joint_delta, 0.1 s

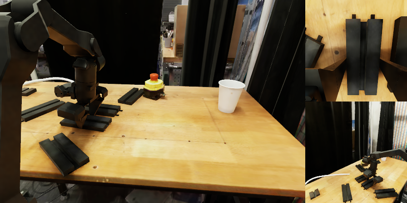R joints 11 116 93 -64 -10 -78, 380 107 18, 0 17 -98, 100 0 0, 59. Camera -53 -216 325, 88 20 -43, 22 -97 1

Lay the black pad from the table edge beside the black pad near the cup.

R500500499501500500511
